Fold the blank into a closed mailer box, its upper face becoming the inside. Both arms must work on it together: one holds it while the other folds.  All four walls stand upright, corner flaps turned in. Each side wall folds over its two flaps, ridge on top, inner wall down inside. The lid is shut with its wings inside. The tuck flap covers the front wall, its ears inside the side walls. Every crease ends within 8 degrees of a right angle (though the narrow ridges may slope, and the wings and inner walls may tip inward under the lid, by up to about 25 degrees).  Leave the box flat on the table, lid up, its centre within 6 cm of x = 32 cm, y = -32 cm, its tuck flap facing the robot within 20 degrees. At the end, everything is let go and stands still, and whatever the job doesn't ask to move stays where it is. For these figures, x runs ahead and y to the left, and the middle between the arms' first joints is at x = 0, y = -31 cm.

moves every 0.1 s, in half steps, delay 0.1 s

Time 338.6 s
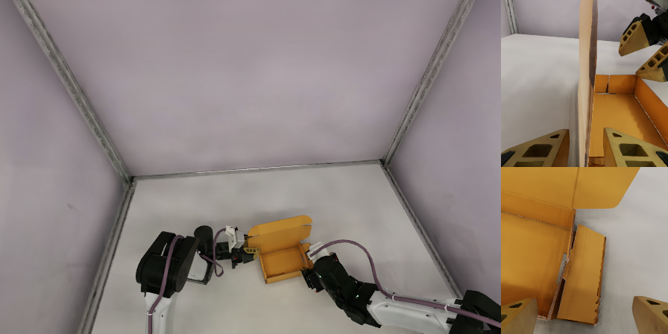C548 R546708338484564575590479537062 L502706350599507513513493401019

R502504498
L500500500500500500511
L500500500500500500511
L500500500500500500506
hold
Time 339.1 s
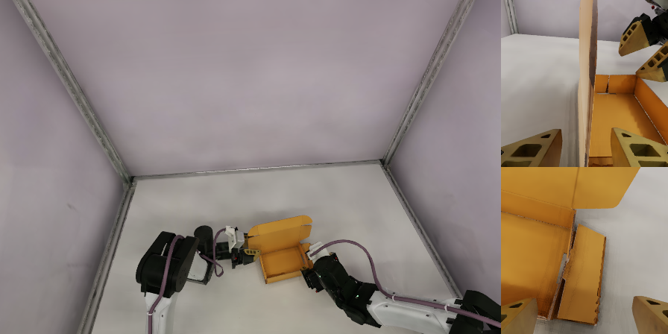C548 R546708338484564575590479537062 L502706350599507513513493401030

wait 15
L490498499500500500510
L480498497500500500510
L452496493500500500506
L424494490
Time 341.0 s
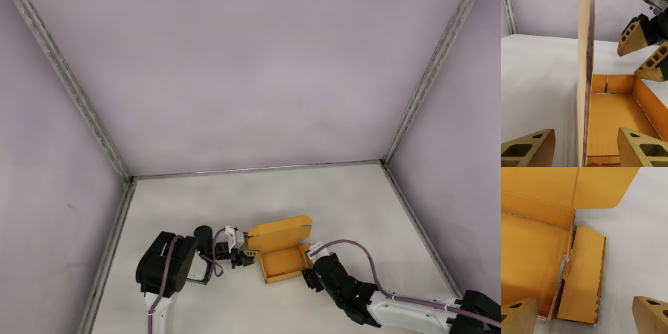C548 R546708338484564575590480537062 L502706350599507512513493401039

L407494483
L405488475
L437480475504506500500
L472476466498494506500
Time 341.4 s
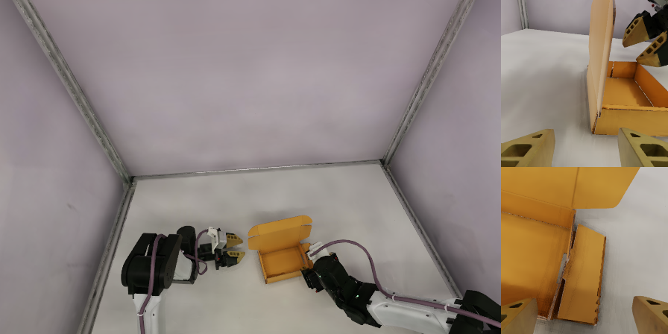C548 R546708338484564575591480537062 L487707350598507516516491402039

L498482456487480511500
L509486452481468517500
L510486464481458521500
L509490474479452523500
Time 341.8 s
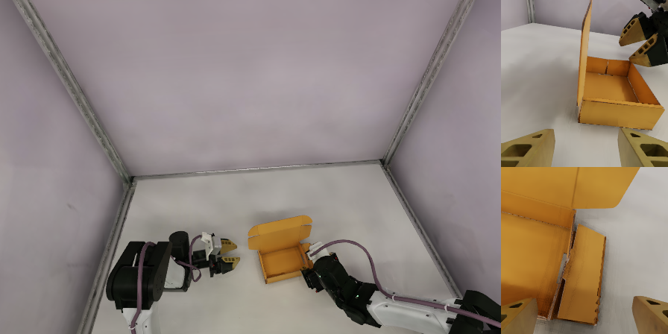C548 R546708338484564575591480537062 L485704344597513523525487404039

L503496478475446523500
L499498480473444523500
L495502482471442522500
L491504481471440522500
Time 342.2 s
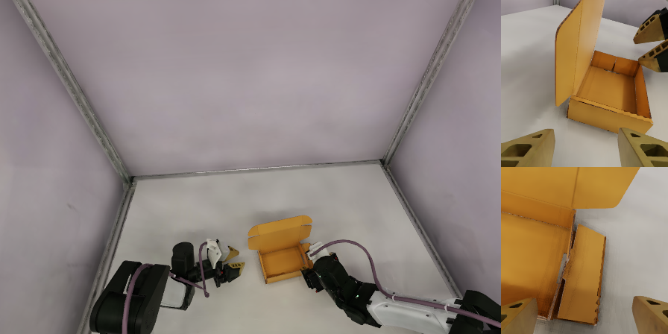C548 R546708338484564575591480537062 L488702338588525540545481413039

L489508479469440524500
L483512475469438524500
L479516473467438524500
L475522473467436526500
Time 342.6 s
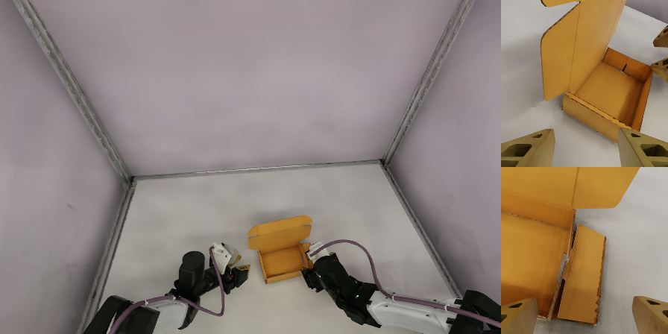C548 R546708338484564575591480537062 L491699334575538555565478427039

L471528472466436528500
L475528477466434528500
L479518487470434528500
L486502503475432527500
